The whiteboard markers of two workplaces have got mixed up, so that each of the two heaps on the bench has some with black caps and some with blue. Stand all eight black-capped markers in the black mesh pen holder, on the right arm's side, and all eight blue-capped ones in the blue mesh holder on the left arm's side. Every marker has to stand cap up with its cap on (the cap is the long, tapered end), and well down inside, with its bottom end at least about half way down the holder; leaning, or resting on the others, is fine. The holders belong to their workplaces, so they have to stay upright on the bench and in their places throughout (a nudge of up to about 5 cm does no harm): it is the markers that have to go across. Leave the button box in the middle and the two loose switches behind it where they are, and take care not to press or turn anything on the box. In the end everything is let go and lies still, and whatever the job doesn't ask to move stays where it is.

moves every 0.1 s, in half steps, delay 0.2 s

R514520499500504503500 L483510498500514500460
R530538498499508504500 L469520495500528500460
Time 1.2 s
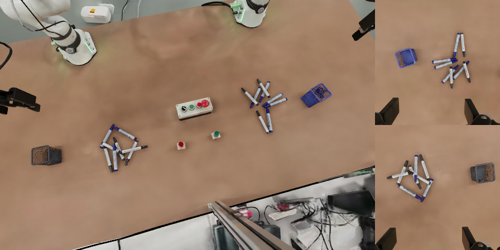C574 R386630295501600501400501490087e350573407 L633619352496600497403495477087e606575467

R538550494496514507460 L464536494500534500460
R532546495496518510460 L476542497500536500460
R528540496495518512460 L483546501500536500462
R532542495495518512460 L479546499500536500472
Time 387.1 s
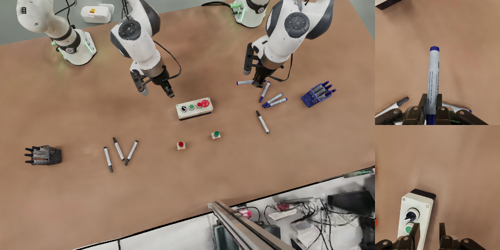C574 R482701343524597491451520585030e383582415 L578698359503600506520494598015e595576462

R459506470494480503500 L546494494498498485490
R458510472493470504500 L556494495499500480490
R461512469495480506500 L551494495499500483490
R459508468496480504500 L548492493498500485490
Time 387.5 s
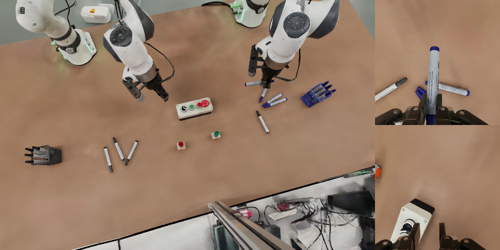C574 R473703338522597490435522572030e381581413 L589697357515599505518492598015e595576462

R459508473492470506500 L558492491498500479490
R458510472496478504500 L549494494499498483490
R458508469494480503500 L546494494499498486490
R459510470495470506500 L558492491498500482490
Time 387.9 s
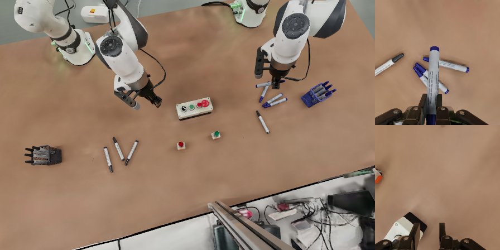C574 R464705330519598489422522558030e379580410 L600695356527596504517491598015e596576461

R461512472495480506500 L552494494498500482490
R459510468496480504500 L546494494498500485490
R459510470493470504500 L555492491499498480490
R459512470496480504500 L551492492499498483490
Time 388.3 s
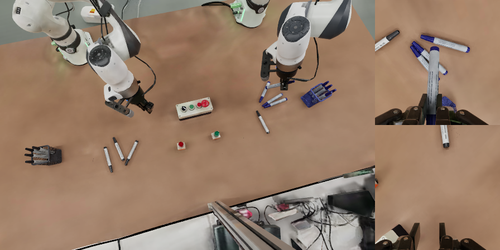C574 R456707324517598488412521543030e377580407 L610694354537593503516491598015e596577460

R459510470496480504500 L548494490498500485490
R462512473495470506500 L556492492496500480490
R461512469496480504500 L551494495497500483490
R458512466496480504500 L546494494498500485490
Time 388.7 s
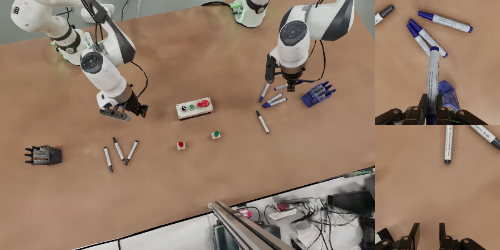C574 R447709319516598488405518524030e376580405 L620693353548588502515490598015e596577459

R462512470495470506500 L555492491496500480490
R464512472496478504500 L551492492498498482490
R458512466496480504500 L548496493498500485490
R459514468495470506500 L556490489496500480490
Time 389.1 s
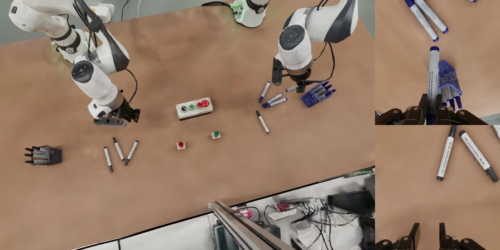C574 R438712312514598487401514506030e375581403 L631692351559581500513490599015e597578457

R462514470496480504500 L551490492498500485490
R461512469496480504500 L548494493498500485490
R462512467496470507500 L556490489496500480490
R463512469497480506500 L549492494497500483490
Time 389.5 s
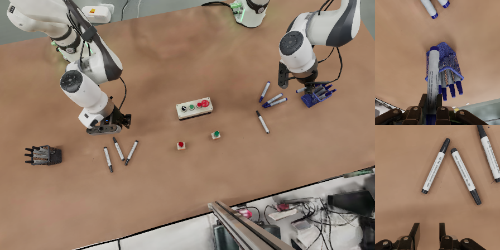C574 R429714306512598486401510488030e375581399 L641691350567574499513490599015e597579455

R461512469497482506500e492506476 L542496493498500485490
R472512477496476504500e492504479 L544490491498500485490
R461514469496478504500 L551492492497498483490
R475508480497488503500 L528496493497500492490
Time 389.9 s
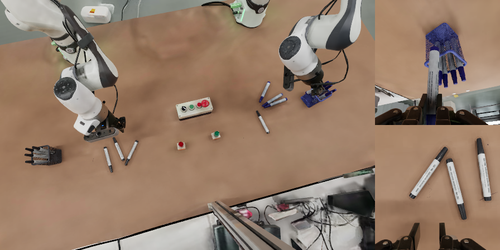C574 R422716301510598486405505471030e375582396 L650689349575566498512490599015e597580453

R490506488499492501500 L520494494498502493490
R490508488499490501500 L523496496500500492490
R478510482499490504500 L528496496498500490490
R484508485500492503500 L521498495498500493490
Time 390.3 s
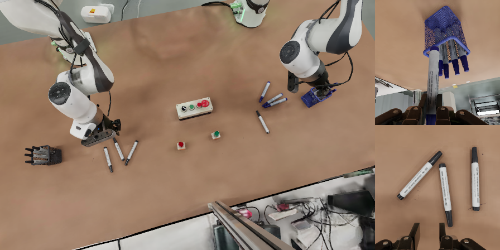C574 R417718297509598485408503461030e374583394 L656689348579561497511490599015e597581451

R493506490499492501500 L517496497498500493490
R491506489499492501500 L517496497
R487506488499494501500 L517498497498500493490
R488506489499494501500 L517496497498500493490
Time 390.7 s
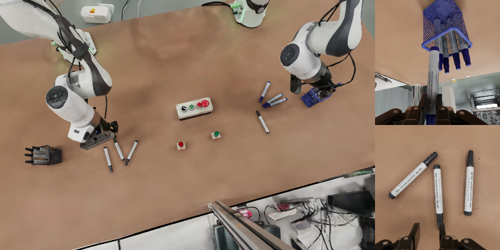C574 R414719295508598485411500454030e374584392 L660689347582557497510490599015e597582449

R493506490 L515496498
R497504494 L508496500
R501502496 L503496497
R503500497 L501496499
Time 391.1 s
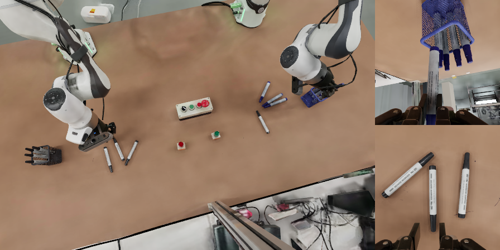C574 R411720293508598484413499451030e374584391 L663689347584555497510490599015e597583448

hold
hold
hold
hold
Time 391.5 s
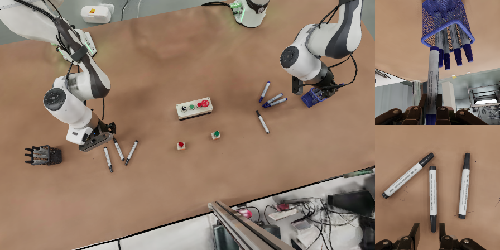C574 R412720293508598484413499451030e374584391 L663688347584555497510490599015e597583448

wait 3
R500516497 L511510500
R503530494 L521520498
R504540493 L517544497
R507536493 L506558497
R507536493 L497560497
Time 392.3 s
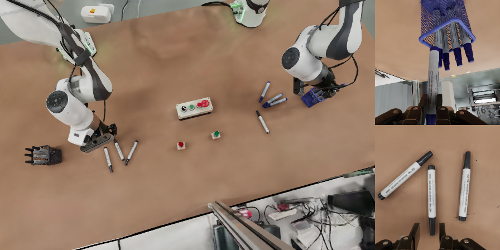C574 R411724292508598484413499451030e376586389 L665691347584554497510490599015e597584447

R504536493 L498552496
R504534493 L501540496
R504524496 L503532497
R504510498 L501520499
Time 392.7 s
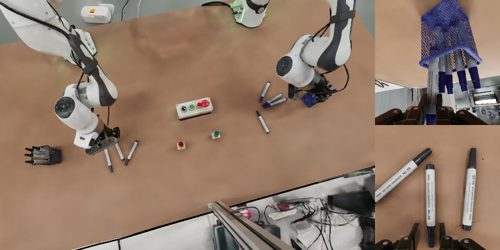C574 R412732291508598484413499451030e380590384 L665702347584554497510490599015e596588441

R503508500 L500516497
R504508498 L500516497
R503512497 L500520497
R501512496 L501520499
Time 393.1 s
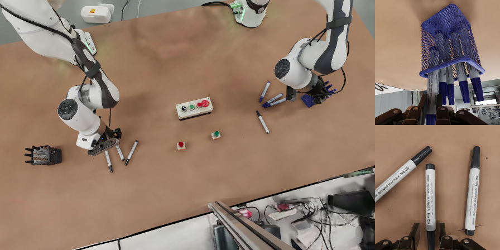C574 R413735291508598484413499451030e381592382 L666706347584554497510490599015e596590438

R501508499 L501518499
R503506500 L501516499
R503506500500498500470 L500514497500500500514
R501506499500498500470 L500510497500500500509
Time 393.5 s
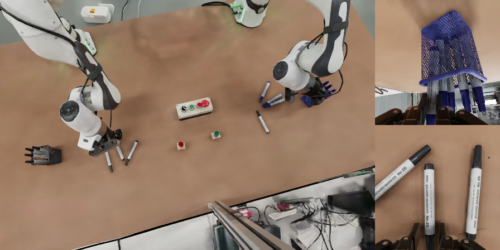C574 R413737290508598484413499451030e382594381 L666709347584554497510490599015e596591437

R501504499500500500473 L500506497500500500509
R501500499500500500483
R503500500500500500486
R501500501500500500486
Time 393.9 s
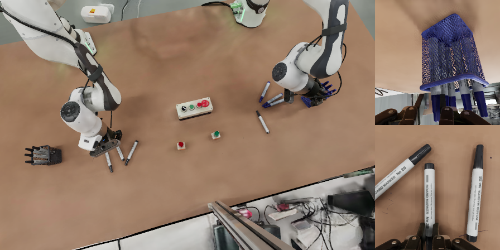C574 R413738290508598484413499451013e382594381 L666711347584554497510490599024e596592436

R501500501500500500486
hold
hold
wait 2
R497458500501498501490 L470478500501502501500
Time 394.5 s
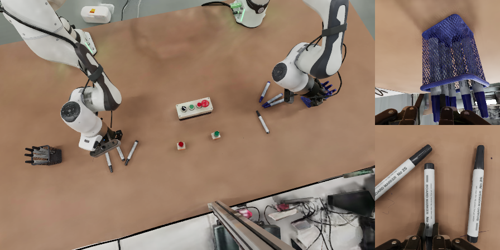C574 R413738290508598484413499451013e382594381 L666711347584554497510490599024e596592436

R494418497502496504490 L442456498504502504500
R477408490505490515490 L430460493512506514500
R460432484507484525490 L444486489518510519500
R467472483504490523490 L476510491513508515500
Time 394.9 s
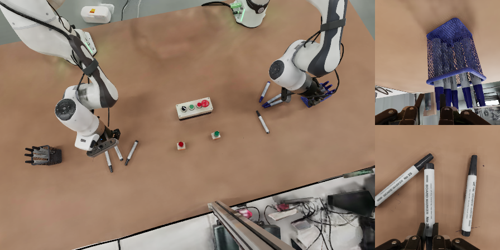C574 R413728289506599485415497448013e380590384 L658706345583556496513488599024e595590438

R471466481505488518490 L474510487513510515500
R461456480506482522490 L457508479516514521500
R464460480505488518490 L468504484512508517500
R468460481508488518490 L474502487512508514500
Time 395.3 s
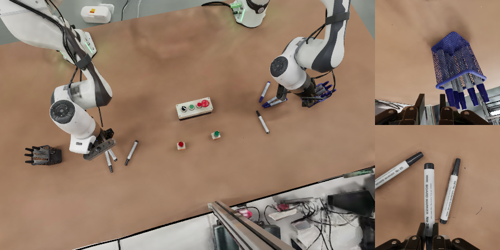C574 R405719286492599488422487439013e379588387 L650706342575566496522480595024e595588440

R458462483509484522490 L460510484516514518500
R464464480506490520490 L464506483512510517500
R467462480508488518490 L474506484510510515500
R457464482512482522490 L464512483513516518500
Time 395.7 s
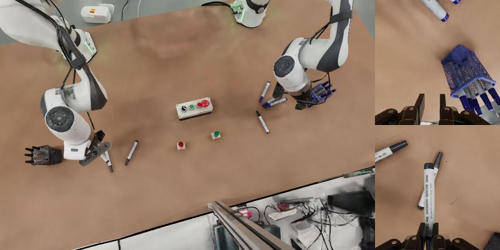C574 R398711282479597492431480431013e379588387 L642707339567574497533474591024e596588440

R462466479508488518490 L465508484509512517500
R462464479509488517490 L471506484509510517500
R453464481512484522490 L463512482512516519500
R463468482509490517490 L468508481509512517500
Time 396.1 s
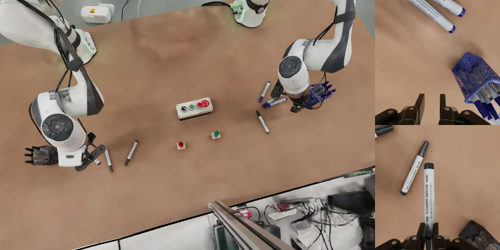C574 R390704279467594495441476423013e380590385 L636709335558581497544472585024e598589439

R464468480510490515490 L470508483509512514500
R451466482516484521490 L463510482512518519500
R460468482512490517490 L468508484509512517500
R461470480510490515490 L472508483508512515500
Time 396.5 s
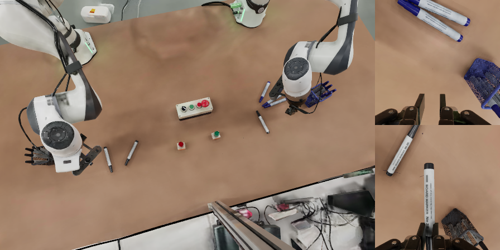C574 R381698276455589499453476415013e381592383 L629711332548588498556472578024e599591437

R450468483516484521490 L461512480508518518500
R458472483512490517490 L465508481506514517500
R458474480513492515490e496518475 L474510484506514517500
R446472485518488519490e495516473 L463510482508520518500
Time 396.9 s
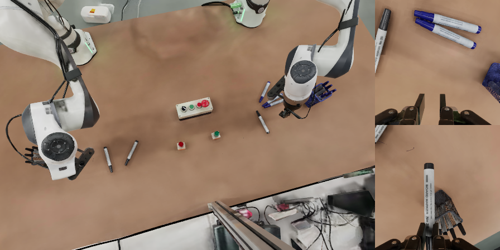C574 R372692272444583503464479409013e382595379 L622713328536593498567475570024e601593435

R454476485513492515490 L465508481505514515500
R457482485515490514490 L471510481505514515500
R446478488521486519490 L463512482506520520500
R451482488515492516490 L470508483503514517500
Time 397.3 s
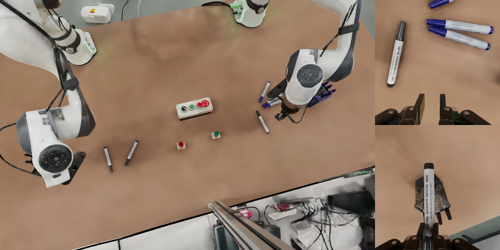C574 R363687269435576507473485405013e382599374 L616714324526597498577480560024e603595432

R454492488513494512490 L473508485503512514500
R455492496516492515490 L467508486505516515500
R450494495515492516490 L467510483503516517500
R470498491509496508490 L485506489502508510500
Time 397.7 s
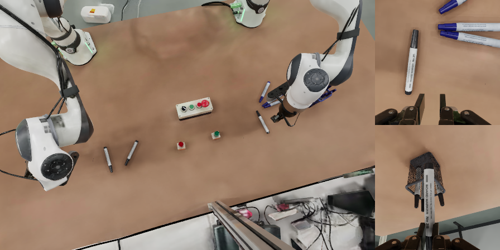C574 R353685267426567510481494402013e383602371 L610716321515599499585488551024e605598430

R479498497506498505490 L487504493502506507500
R479498499509496505490 L481504494502508507500
R473506502509496508490 L481508494500508508500
R479506499507498507490 L490506493502506507500
